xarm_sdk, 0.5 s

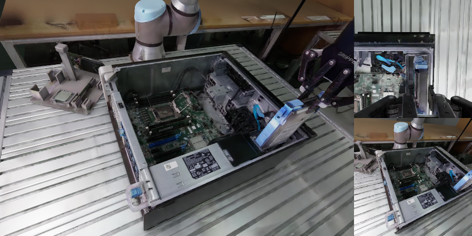R 607 120 278, -1 -1 -100, 100 1 -1, 24. Camera 718 -260 499, -55 37 -75, 42 90 14
arm.set_servo_cartesian([607.0, 119.6, 278.0, -179.3, 0.3, 90.4])
arm.set_gripper_position(224)

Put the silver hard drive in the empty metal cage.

arm.set_servo_cartesian([606.6, 119.2, 173.8, -179.2, 0.3, 90.4])
arm.set_gripper_position(2)
